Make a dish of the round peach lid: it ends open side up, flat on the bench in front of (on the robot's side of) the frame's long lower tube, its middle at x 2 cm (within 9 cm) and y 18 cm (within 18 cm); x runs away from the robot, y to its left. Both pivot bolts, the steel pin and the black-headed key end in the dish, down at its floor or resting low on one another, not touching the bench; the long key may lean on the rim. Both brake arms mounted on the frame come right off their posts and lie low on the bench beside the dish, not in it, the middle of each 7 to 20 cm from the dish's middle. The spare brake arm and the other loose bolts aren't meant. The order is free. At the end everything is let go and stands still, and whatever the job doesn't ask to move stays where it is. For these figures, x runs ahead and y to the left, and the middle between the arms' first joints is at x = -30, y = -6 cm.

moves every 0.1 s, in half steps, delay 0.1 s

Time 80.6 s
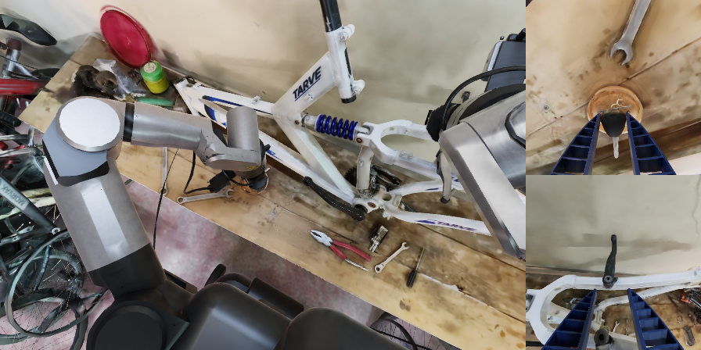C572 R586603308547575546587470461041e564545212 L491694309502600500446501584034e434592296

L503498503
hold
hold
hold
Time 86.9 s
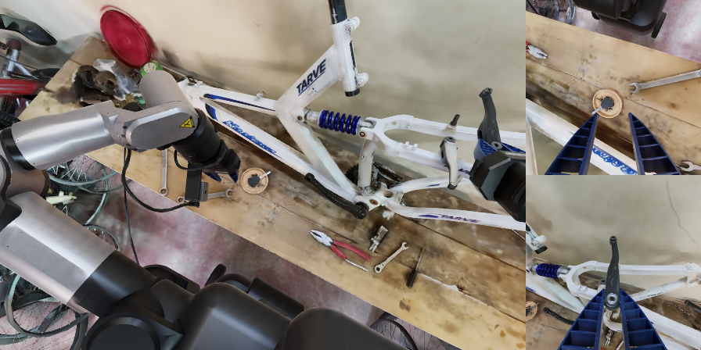C572 R581588291516563576599491486018e599558183 L476665301523596483404526512041e407587277

R470494405528444518490
R467508408524442516490
R463538410519440513490
R460556413516440513490
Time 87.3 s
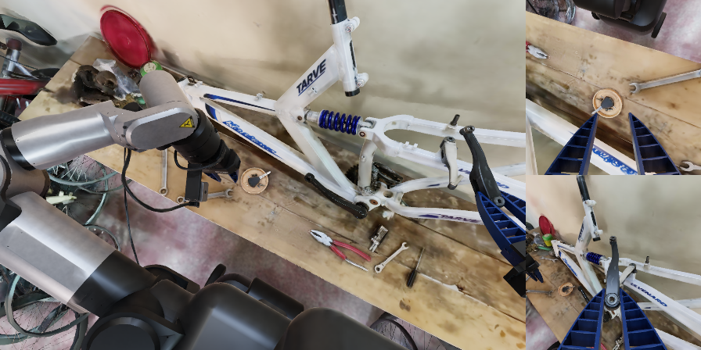C572 R573588271474547584595498530018e613583159 L476665301523596483404526512041e407587277

R455588431509446511490 L529482497494498484500
R452608446506452508490 L557462493490494469500
R451624470501464507490 L584440497487488456500
R454628489497474505490 L599430493481488450500
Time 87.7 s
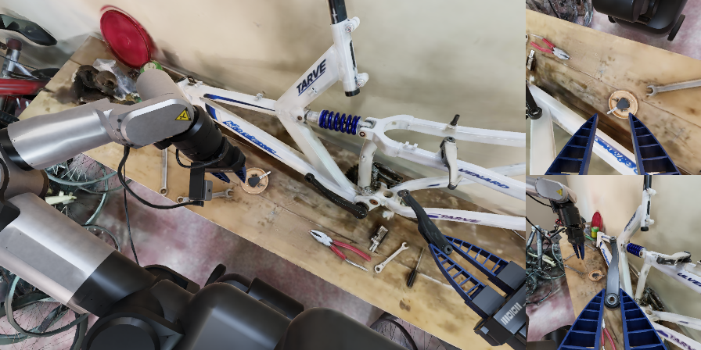C572 R564606258442539572577497564018e613604150 L485660299538590478409540508041e406587277

R453632500494480502490 L604426493482486447500
R454632505494482502490 L604428493482486447500
R452634509493486501490 L606428492480486446500
R451632513493492501490e521462543 L604428490479488447500
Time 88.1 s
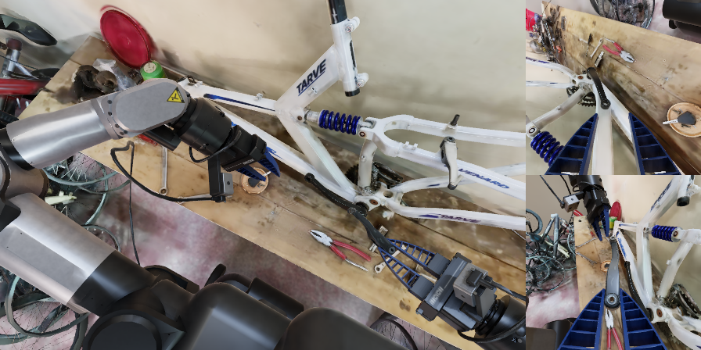C572 R555632259432539562567498574018e614608151 L508643297571564473432573493041e407588277

R444628521492500499490e527454566 L603430489479488447500
R441628526487506498490 L603430489480486449500
R434622543489516493490e534530608 L602434487479486450500
R421630559488524492490e517630606 L603432486477488448500
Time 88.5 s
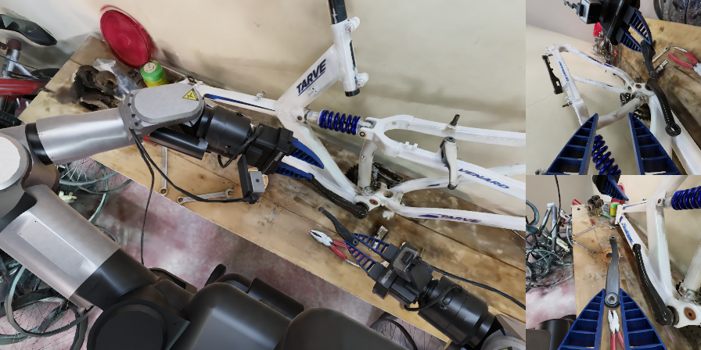C572 R548654264434544561568500573018e618606161 L530626295593527473467591477041e411590282

R397632574491532492490e481732611 L605434487476488450500
R379642595491542492490e429804623 L606436489476488450500
R374650620494554492490e376830632 L608450498482492463500
R372648643497566490490e323828631 L609462508485496476500
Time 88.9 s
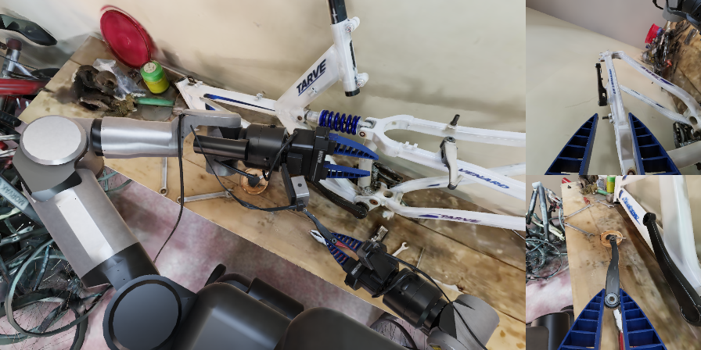C572 R540672266440554559571502570018e617624169 L552611293597488480504593462041e422600293

R385638639500564494490e314780605 L594472518494498487500e586530537
R396626622502556499490e315724575 L575486518e572504523
R413602586503542503490e345656542 L540494513
R434580543500524506490e388592511 L512500505
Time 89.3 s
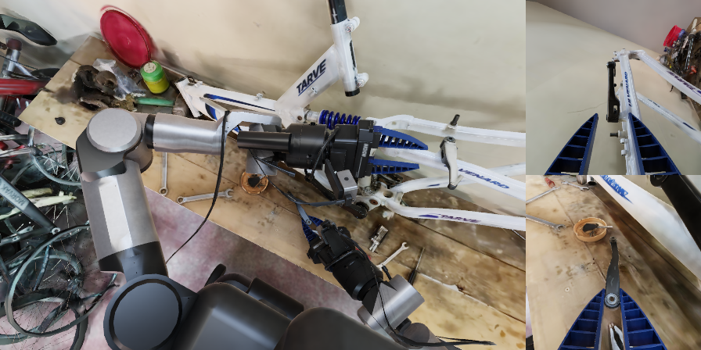C572 R529693282458556571585497552018e602656180 L569606295596479482512590458041e437607300

R464542501495504507519 L501506504
R500512497498500501519 L501506504
R499502498500500500516 L501506504
Re490506495 L501506504
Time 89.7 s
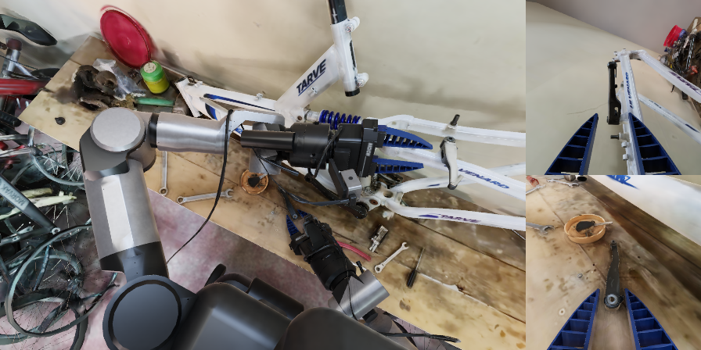C572 R523700285461556574588500547034e590666181 L570606295596479482512590458041e439607300

L500504503
hold
hold
hold
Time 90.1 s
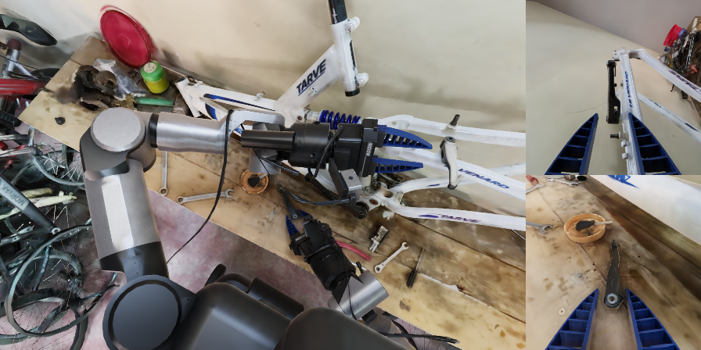C572 R522700285461556573588500547036e590666180 L570606295596479482512590458041e440607300

R507472486 L521496498
R513444476 L543492492
R536426459505490503500 L544486487
R556424445508480506500e593416442 L533484490
R583438437511472504500e615358426 L526488494
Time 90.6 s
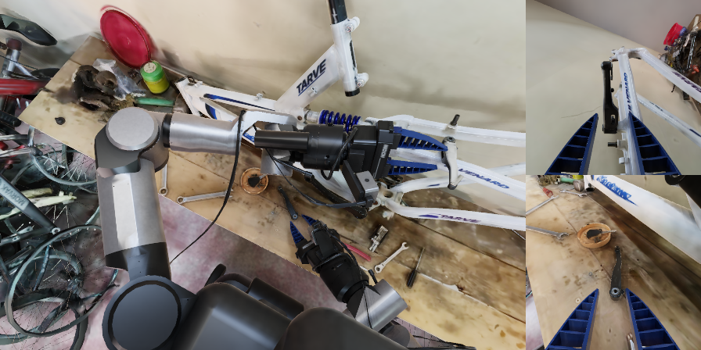C572 R526689278455554571585503552036e598658176 L577606294596480482511590458041e445609302

R591446434512468505500 L525488492
R600460436513470502500 L515490496
R599464440511472501500e537346451 L506492498
R599462453513478502500e496424427 L502494499e503486500
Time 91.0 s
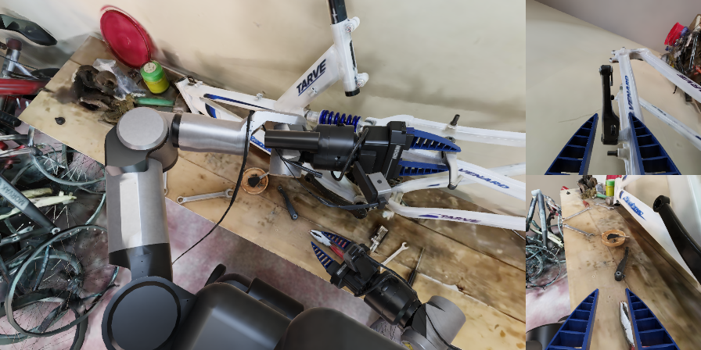C572 R537680264436546562571503571036e617628167 L581605294596480482512590459041e448609302

R603450457515480508500e480460415 L500496497e503484500
R581448468516484510500e483470430 L500496497500500500460
R558448482516490510500e487478451 L499494498500500500460
R537462495514496507500e493484470 L499496498500500500474
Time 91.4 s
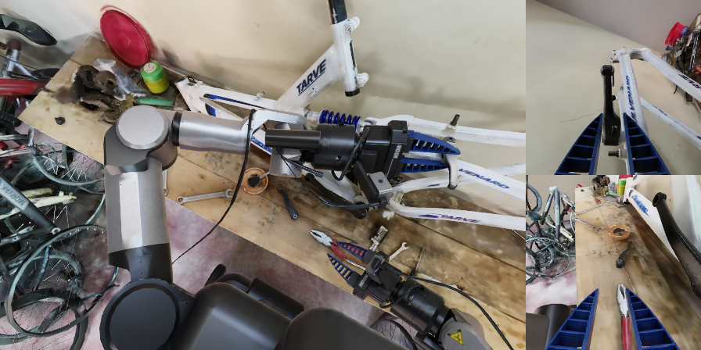C572 R547677258430544556563502577036e616621160 L581604294596479482512590459022e449608302

R518492500 L500500497500500500483
L500500497500500500483
L500500497500500500483
hold
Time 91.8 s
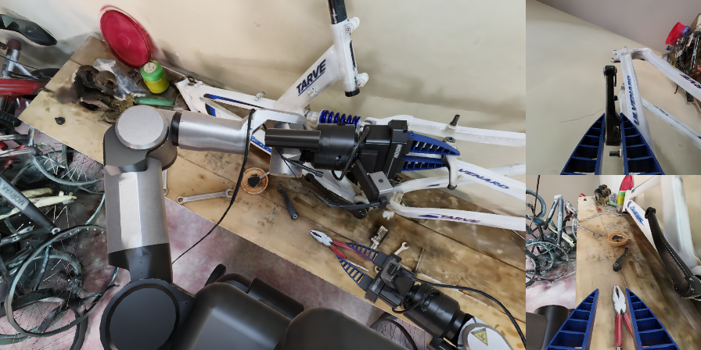C572 R550674258429540557563500578036e616620157 L581604294596479483512590459018e448608302

hold
L498496501498502501490
L497490505494502502490
L498484510
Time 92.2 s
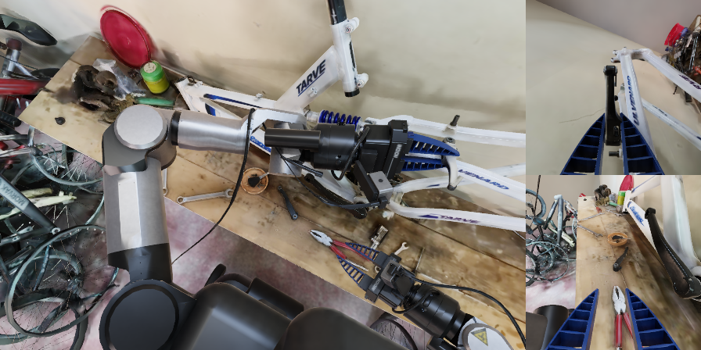C572 R550674258429540558563500578036e616620157 L581604293596480482511590457018e448607302

L498480513
L496474514
L496468517
L496466517503498495490
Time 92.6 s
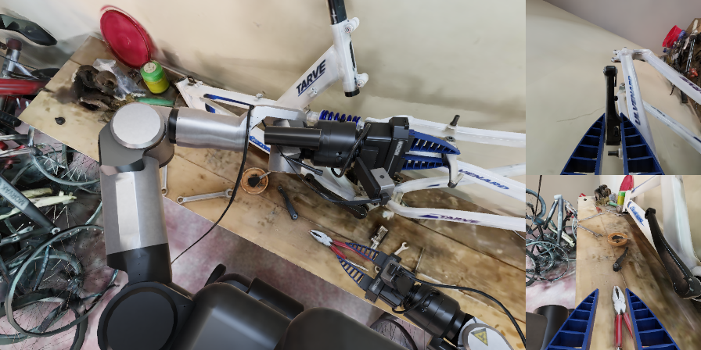C572 R550674258429540558563500578036e616620157 L581602294597481482509589455018e448605302

L498474513
L498482507
L500486506
L500492503
